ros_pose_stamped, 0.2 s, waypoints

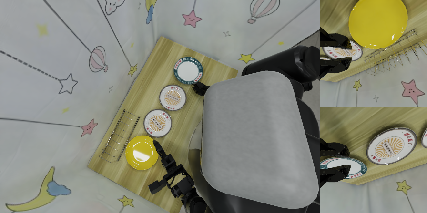R 140 -307 53, 79 -26 -56, 44 -39 81, 20. L 213 109 103, 73 -37 -58, 42 -44 79, 20. Camera 216 43 862, 7 -17 -98, -91 -42 0
right_pose: {position: {x: 0.1405, y: -0.3069, z: 0.0535}, orientation: {x: 0.770, y: 0.431, z: 0.319, w: 0.345}}
right_gripper: {position: 0.0195}
left_pose: {position: {x: 0.2126, y: 0.1094, z: 0.1028}, orientation: {x: 0.802, y: 0.385, z: 0.278, w: 0.361}}
left_gripper: {position: 0.0201}

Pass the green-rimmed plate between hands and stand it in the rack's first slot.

right_pose: {position: {x: 0.1100, y: -0.3435, z: 0.0439}, orientation: {x: 0.757, y: 0.452, z: 0.262, w: 0.394}}
right_gripper: {position: 0.0200}
left_pose: {position: {x: 0.1682, y: 0.0801, z: 0.1022}, orientation: {x: 0.779, y: 0.405, z: 0.237, w: 0.417}}
left_gripper: {position: 0.0236}
